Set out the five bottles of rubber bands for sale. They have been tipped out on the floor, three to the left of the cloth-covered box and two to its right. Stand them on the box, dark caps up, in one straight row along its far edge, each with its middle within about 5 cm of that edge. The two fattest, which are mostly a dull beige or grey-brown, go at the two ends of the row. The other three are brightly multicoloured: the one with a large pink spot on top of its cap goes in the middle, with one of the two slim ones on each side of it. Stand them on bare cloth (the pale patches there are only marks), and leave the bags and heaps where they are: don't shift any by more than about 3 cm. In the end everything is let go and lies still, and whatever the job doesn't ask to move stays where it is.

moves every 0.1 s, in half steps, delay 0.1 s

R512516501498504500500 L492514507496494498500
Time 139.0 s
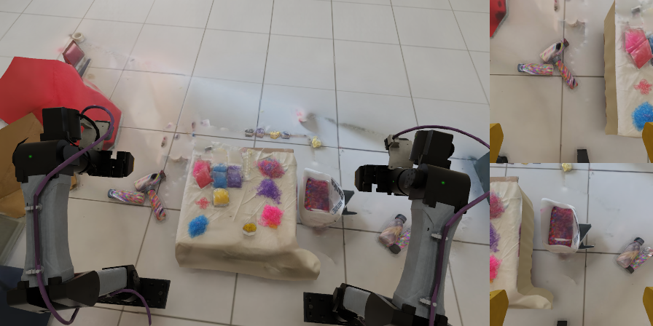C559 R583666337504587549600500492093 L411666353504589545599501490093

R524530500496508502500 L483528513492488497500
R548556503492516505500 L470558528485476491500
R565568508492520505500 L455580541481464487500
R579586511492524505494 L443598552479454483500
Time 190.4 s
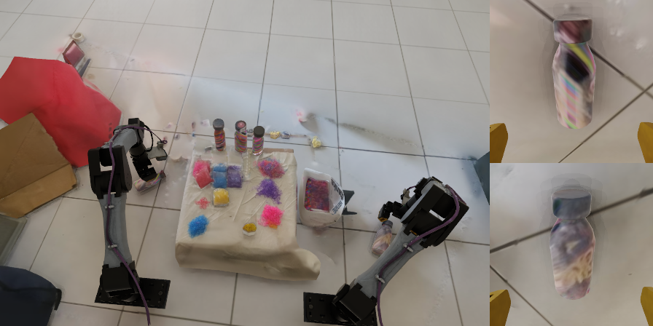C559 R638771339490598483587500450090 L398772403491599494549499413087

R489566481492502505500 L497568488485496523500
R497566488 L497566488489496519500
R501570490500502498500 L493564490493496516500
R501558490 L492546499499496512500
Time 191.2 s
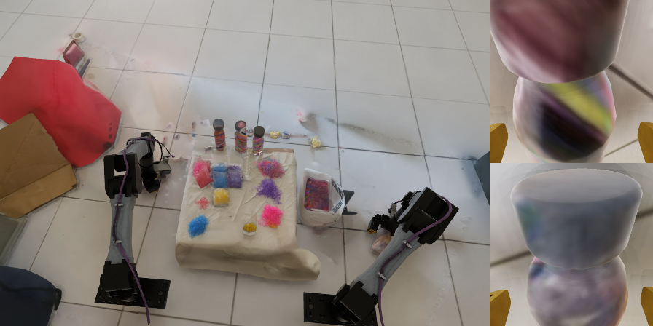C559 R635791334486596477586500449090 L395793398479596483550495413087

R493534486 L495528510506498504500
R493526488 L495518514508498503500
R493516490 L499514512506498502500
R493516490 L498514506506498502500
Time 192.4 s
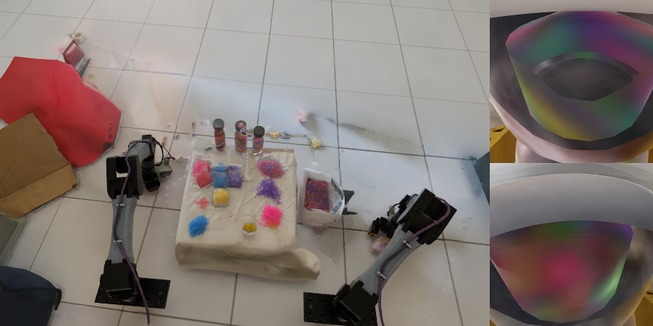C559 R635795334488597477586499449073 L394797400477596485549499413069

R488514493500500504491 L502512496500498500491
R488514493500500504491 L502512496500498500491
R488514493500500504491 L502512496500498500491
R488514493500500504491 L502512496500498500491
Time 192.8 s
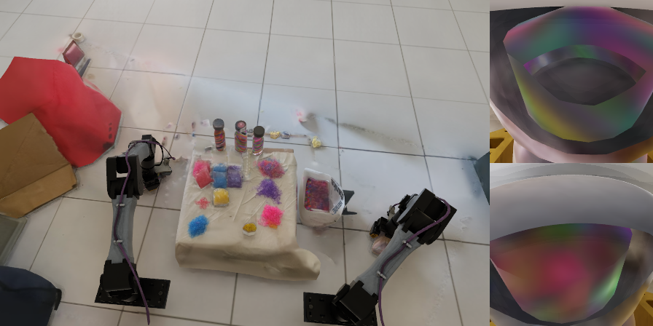C559 R635795334488597477586499449061 L394797400477596485549499413056

R488514493498500504491 L504512496500498500491
R487514491498500504491 L504512494500498500491
R487514491500500504495 L504512494500498500495
R488514493500500504495 L504512494500498498495
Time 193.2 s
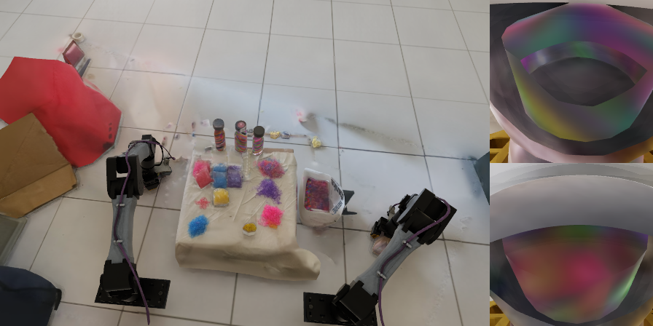C559 R635795334488597477586499449054 L394797400477596486550499413050

R488492493498500504495 L504490494500498500495
R487470491498500504506 L504468494500498500506
R487444491 L504442494
R487420491 L504418494
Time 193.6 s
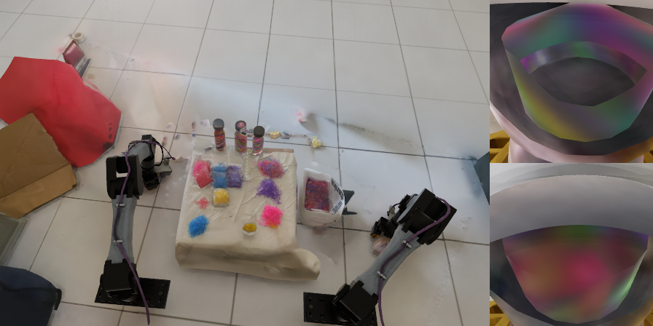C559 R635795333488596477586499449054 L394797399477596486550499413050

R494422498 L502418502
R503426508 L501420514
R503442508 L500424526508498499500
R498454502 L500426526508498499500
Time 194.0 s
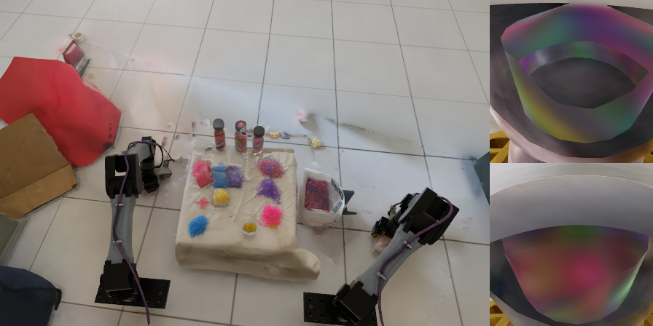C559 R634791332487596476586499449054 L394796396477596482550496413051

R496456500 L502428524508498499500
R496456500 L500428528510498499500
R496456500 L500430528510498499500
R496456500 L500428528510498499500
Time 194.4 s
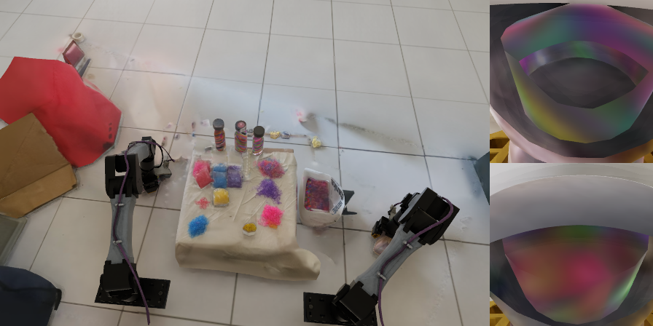C559 R634790332487596476586499449054 L394796396477595481550495413051

R496456502 L500430528510498499500
R496456500 L500428528510498499500
R496456500 L500428528510498499500
R496456500 L500430528510498499500
R496456500 L500430528510498499500
R496456500 L500428528510498499500
R498460504 L500428528510498499500
R502470506 L500428528510498499500
R500486504 L500430528510498499500
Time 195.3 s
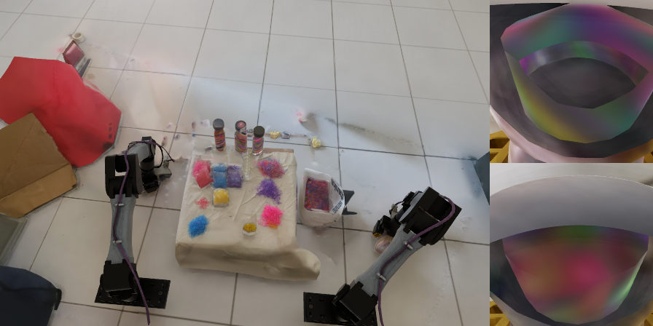C559 R634786332487596476586499449054 L394796396477595481550495413050

R496496500 L500430528510498499500
R496498500 L500434528510500499500
L500440524508500499500
L499446520508500499500
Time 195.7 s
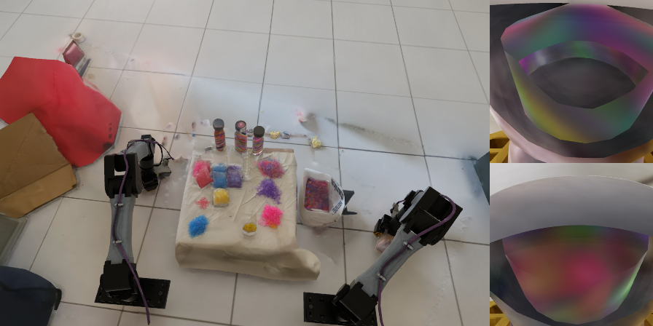C559 R634785332487596476586499449054 L394793397477596482550496414050

L499446520508500499500
L499446520508500499500
L500446524508500501500
L500444524510500501500
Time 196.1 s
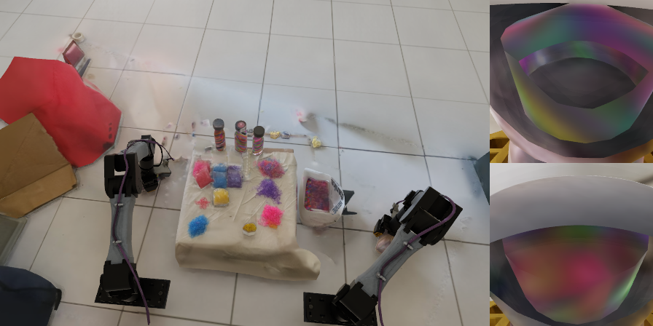C559 R634785332487596476586499449054 L394794396477595481550495414050

L500444524510500499500
R498480502502498500500 L500432526510500499500
R498460502504498502500 L500418530512500499500
R492424505516492505500 L508394534518498493500
R489398511529486510500 L518374533523498486500
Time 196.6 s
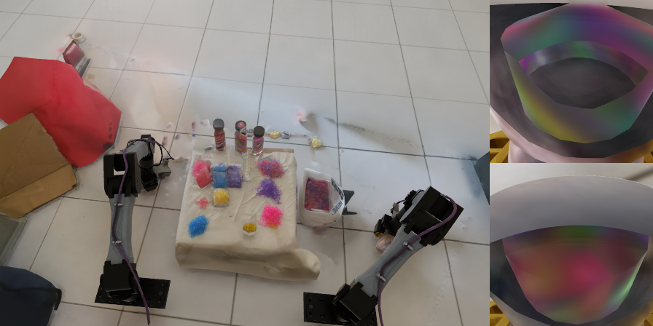C559 R634783332486596475586499449054 L394792396477596482550495414050

R481374515545476515500 L533360542534500476500
R475366522557468516500 L544358553546500467500
R462366529565460516500 L552364565554502462500
R450370537569456514500 L555370571559504458500
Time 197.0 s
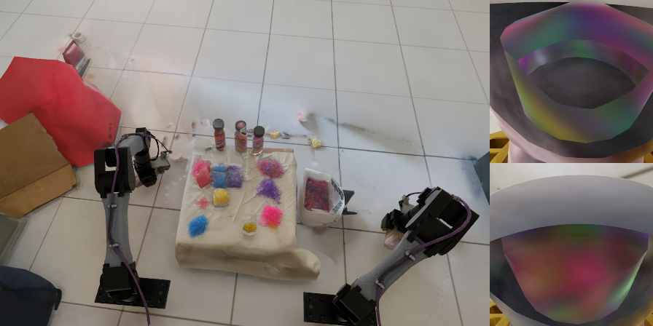C559 R631761332483598495589513457054 L399777396486599489551498414050

R439378552573452511500 L557376572561506456500
R430382563575452509500 L559376570561506456500
R419392575575454509500 L561372572563508456500
R412398590573456507500 L565366574565508456500
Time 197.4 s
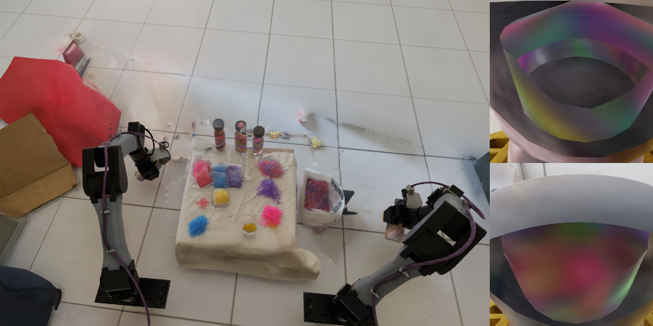C559 R623741336477595523594527481054 L407765400505600509551505414050

R405410604571458507500 L567358574567508454500
R400414619571458505500 L569354572567508452500
R402420627571462505500 L567346572567506452500
R406418630572464503500 L567340570567506452500
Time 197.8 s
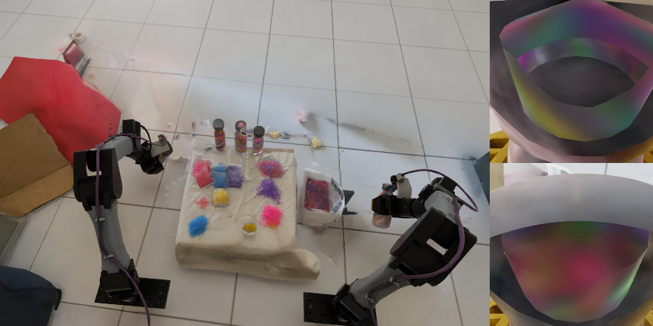C559 R610730344468586540594534503054 L415754403522594525551511415050

R411416634574468501500 L565334568569506451500
R413412638578470501500 L562328564571506453500
R413408638582472499500 L562322562571508453500
R413404640586472498500 L564316560571510453500
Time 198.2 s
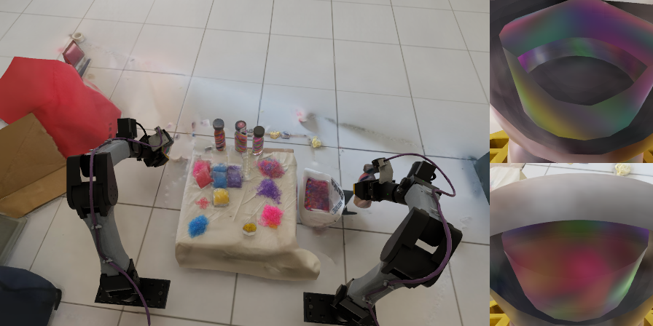C559 R595722359458573554591533527054 L423742407539581544554518418050

R407402636586468498500 L572314555571514451500
R401398635588466498500 L581314547567520450500
R390406627584462500500 L595324538559528450500
R379424618576460503500 L612332527553536450500
